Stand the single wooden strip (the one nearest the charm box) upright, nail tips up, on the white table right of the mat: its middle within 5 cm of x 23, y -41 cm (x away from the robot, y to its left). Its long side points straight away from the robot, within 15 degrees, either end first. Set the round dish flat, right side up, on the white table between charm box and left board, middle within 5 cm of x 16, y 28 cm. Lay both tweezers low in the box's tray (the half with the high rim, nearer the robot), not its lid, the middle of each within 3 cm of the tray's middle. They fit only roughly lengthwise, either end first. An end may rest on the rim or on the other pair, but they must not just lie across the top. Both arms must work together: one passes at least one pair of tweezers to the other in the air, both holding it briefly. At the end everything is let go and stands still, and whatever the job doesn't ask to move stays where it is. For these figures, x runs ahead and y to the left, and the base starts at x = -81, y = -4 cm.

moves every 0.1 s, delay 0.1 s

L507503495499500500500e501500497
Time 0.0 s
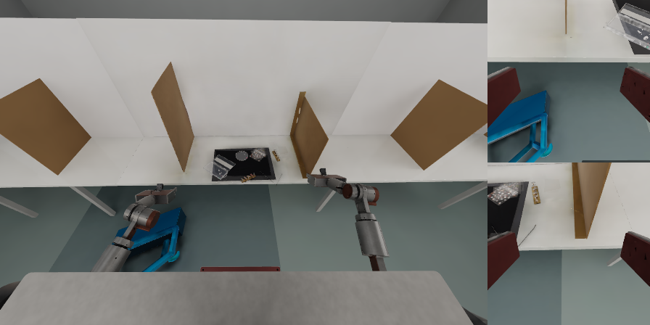C550 R608696393499566576600501501085e615659255 L400708373500566575600497502084e396662232 E500548

L524511480496501501500e505501489
L544519462493503503500e510502479
L557521447492503503500e513501470
L564515437493502503500e515500464
L565507433494501502500e517498462
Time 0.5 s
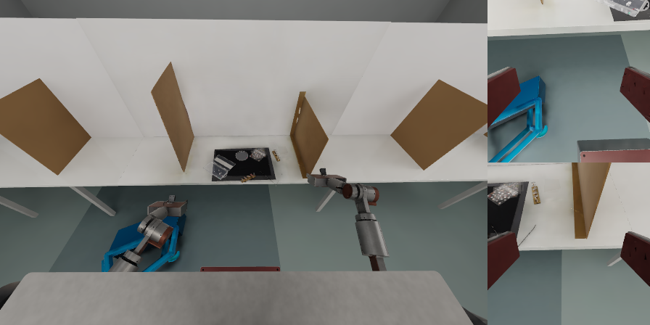C550 R608696393499566576600501501085e615659255 L424717351500574567600502498085e400662221 E500548

L560498435496499501500e518496463
L550490444498498500500e516495467
L536487457499498499500e513495474
L521491475e508497485
L507497492e504499495
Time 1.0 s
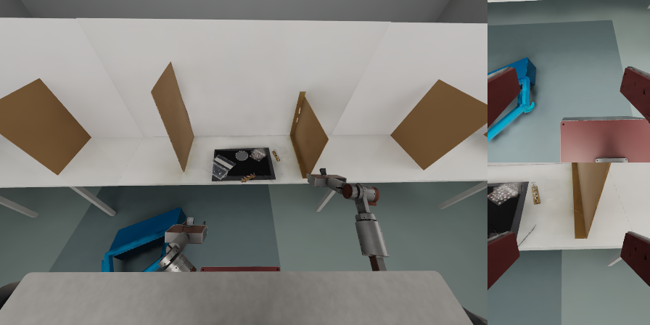C550 R608696393499566576600501501085e615659255 L448713325499577564600501500085e407660207 E500548

hold
hold
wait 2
R492508493498498499500e496501497
R470527474492494496500e485504490
R442548449484489494500e471507481
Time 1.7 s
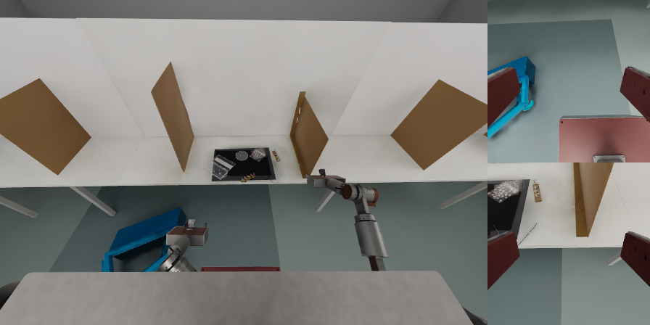C550 R603700388498569572600498505085e610659251 L449713325499577564600501500085e407660205 E500548

R422560424478483491500e458507472
R411560402475480490500e449505464
R408550388473479490500e445501459
R412534382473478491500e443495458
R421516385476479492500e444490457
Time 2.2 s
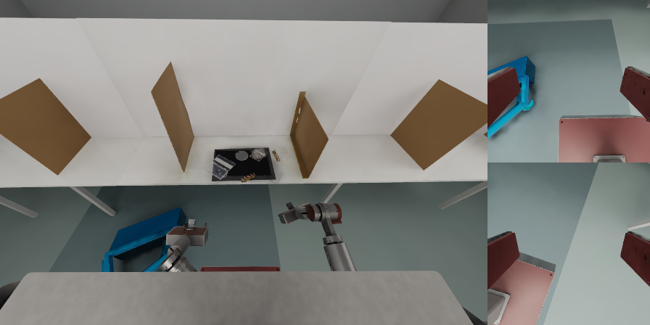C550 R558728335495595531589491545085e588660234 L449713325499577564600501500085e408660205 E500548

R433501395479481493500e449486460
R447491412482484495500e457485467
R462487435486489497500e467486476
R479491463492494499500e481491486
R492496487498498500500e493497494
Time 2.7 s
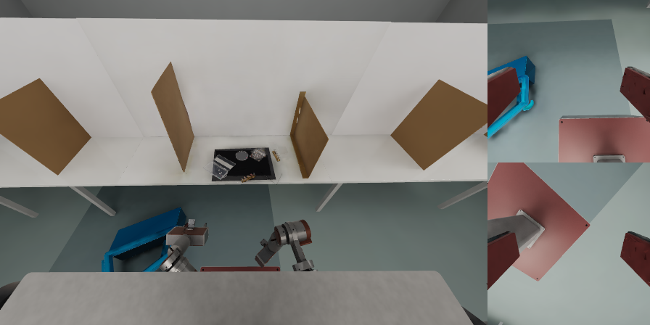C550 R534725293499600501574500568085e568655218 L449713325499577564600501500085e408660205 E500548

R499499497
hold
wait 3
B505500500
B510500500
B515499500
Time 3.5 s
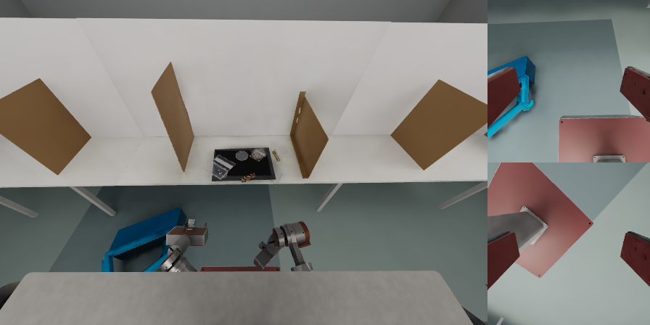C550 R534725293499600501573500568085e566654218 L449713325499577564600501500085e408660206 E500548

B518499500
B520499500
B520498500
B520498500
B520498500
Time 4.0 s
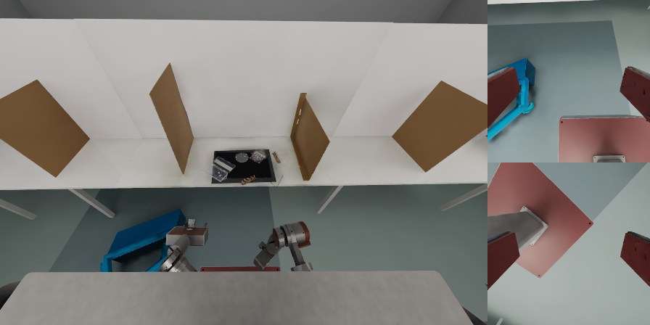C549 R536721296499600501574500567085e567650220 L451708329500577564600501499085e408656210 E500548

B520498500
B520498500
B520498500
B520498500
B520498500
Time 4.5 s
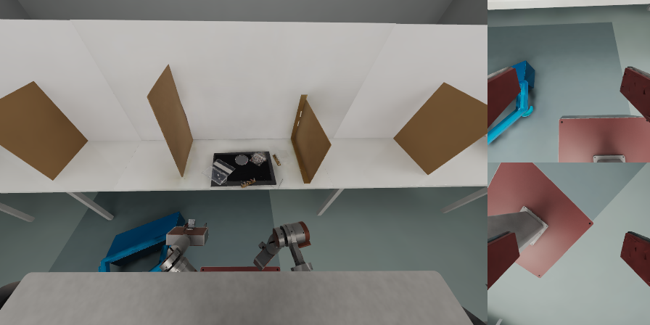C549 R527722296499600501574500567085e559650220 L442709330500577564600501499085e400656211 E500548

B520498500
B520498500
B520498500
B520498500
B520498500
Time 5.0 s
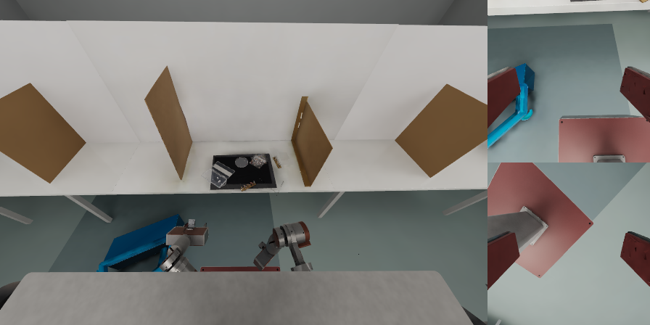C549 R527719296499600501574500567085e559647220 L442706329500577564600501500085e400654210 E500548

B520498500
B520498500
B520498500
B520497500
B520497500
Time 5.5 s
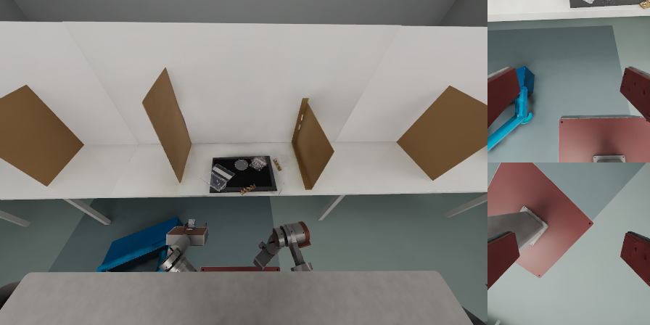C549 R533720294499600501574500567085e565648219 L448707327499577564600501500085e406654208 E500548

B520497500
B520498500
B520498500
B520498500
B520498500
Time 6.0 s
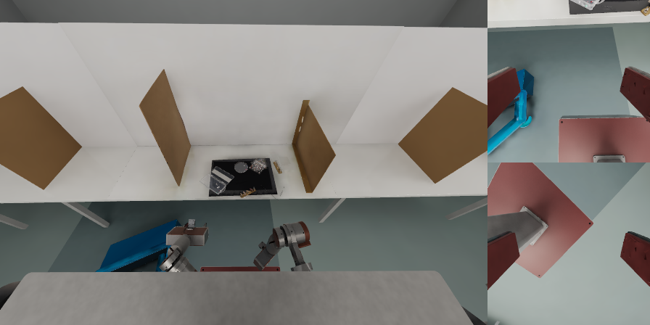C549 R528723294499600501574500567085e560652218 L443711327500577564600501499085e401658208 E500548

B520498500
B520498500
B520498500
B520498500
B520498500
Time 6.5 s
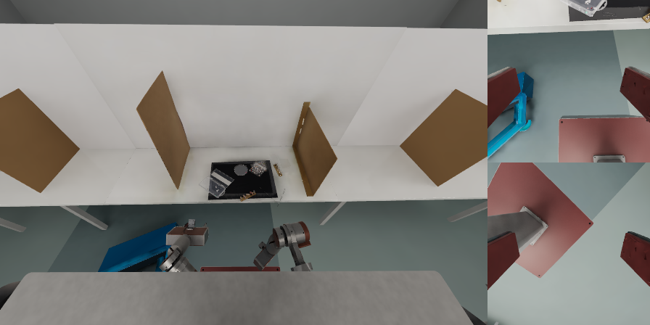C549 R532727295499600501574500567085e563656219 L447714328500577564600501499085e404662209 E500548

B520498500
B519498500
B519498500
B519498500
B520498500
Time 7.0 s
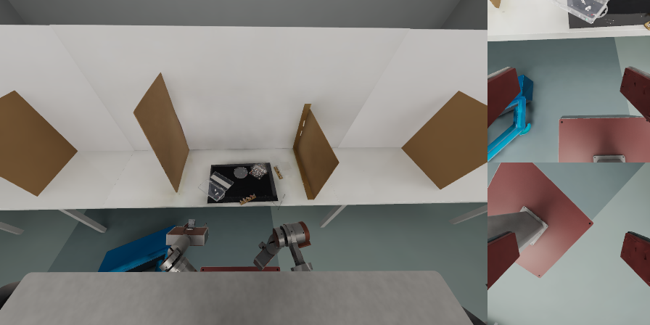C548 R530720295499600501574500567085e562648219 L445707328499577564600501500085e403654209 E500548

B520498500
B520498500
B520498500
B520497500
B520497500
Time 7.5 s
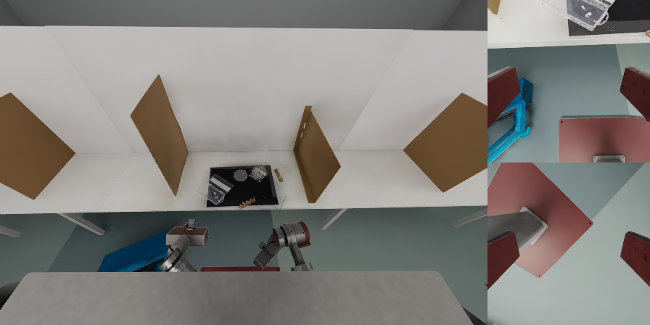C548 R528718300499600501574500567085e560647224 L443706333500577564600501499085e401653215 E500548

B520497500
B520498500
B520498500
B520498500
B520498500
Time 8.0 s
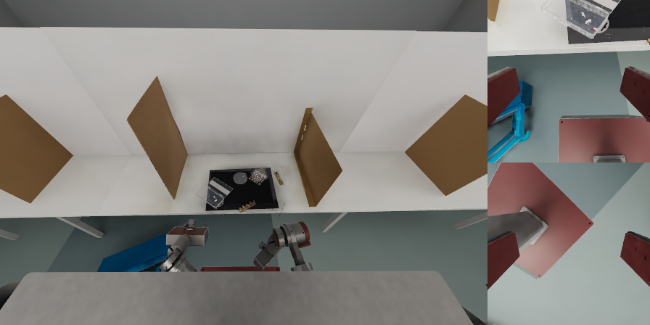C549 R531722296499600501574500567085e563650220 L446709329500577564600501499085e404656210 E500548

B520498500
B520498500
B520498500
B520498500
B520498500
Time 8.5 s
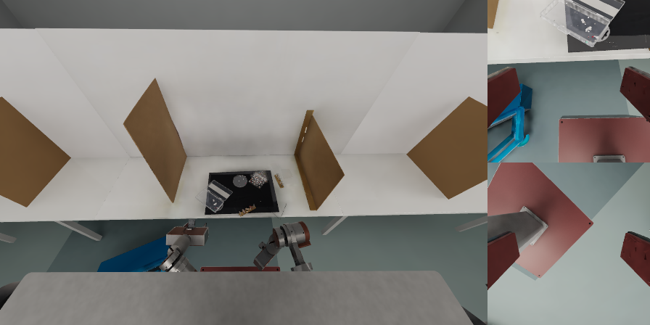C549 R530719295499600501573500568085e562647219 L444706327499577564600501500085e403653208 E500548

B520498500
B520498500
B520498500
B520498500
B520498500
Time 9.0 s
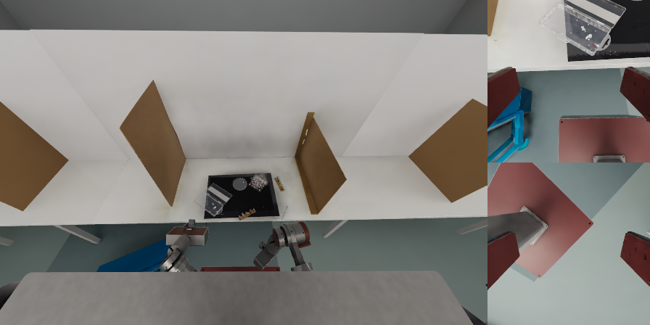C549 R532720297499600501574500567085e564648221 L447707330500577564600501499085e405654211 E500548

B520498500
B520498500
B520497500
B520497500
B520497500
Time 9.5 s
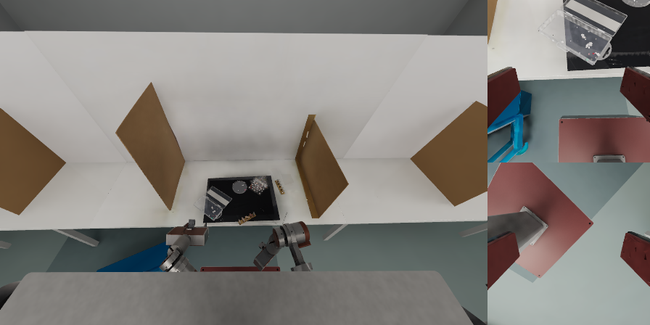C549 R528724296499600501573500568085e561653221 L443712328499577564600501500085e402659209 E500548

B520498500
B520498500
B520498500
B520498500
B520498500
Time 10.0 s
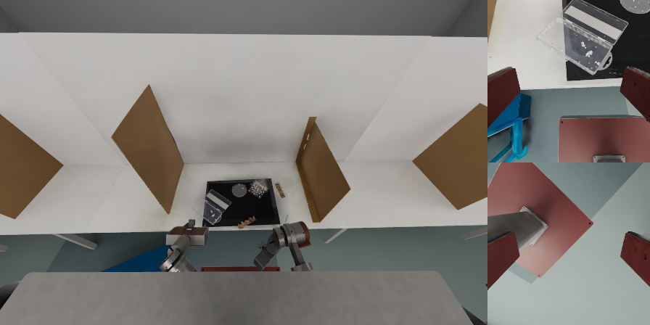C549 R530721296499600501574500567085e562650221 L445709329500577564600501499085e403656210 E500548

B520498500
B520498500
B520498500
B520498500
B520498500
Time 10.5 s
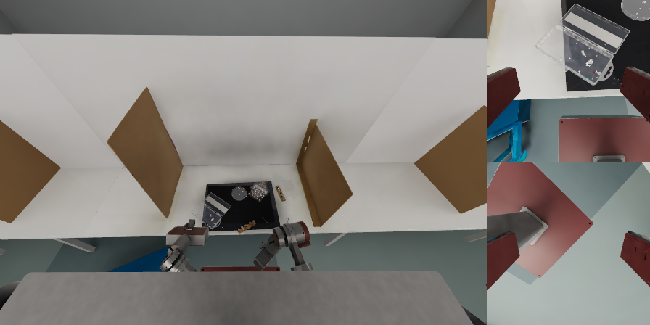C549 R530720295499600501574500567085e562648219 L445707328500577564600501499085e403654209 E500548

B520498500
B520498500
B520498500
B520498500
B520498500
